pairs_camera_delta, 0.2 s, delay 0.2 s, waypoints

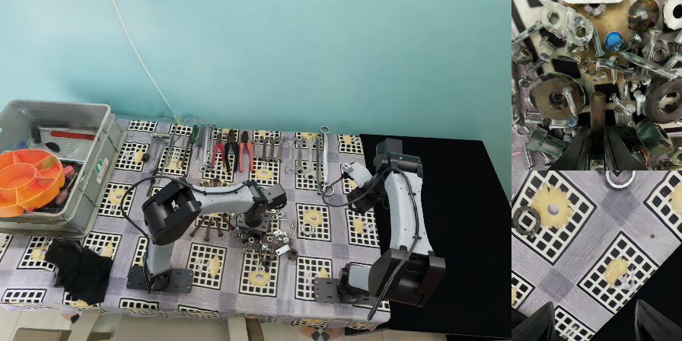R 307 94 879, -11 42 90, 82 -48 32, 57. L -9 200 1003, -1 53 85, 97 20 -11, 13. Camera 977, 1 -53 -85

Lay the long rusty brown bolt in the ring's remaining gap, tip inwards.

R: position x=+0 y=+0 z=+0 rotation rx=+0.1 ry=-0.2 rz=+0.0 grip=+1 | L: position x=+0 y=+0 z=+2 rotation rx=-0.4 ry=-0.2 rz=+0.2 grip=-1
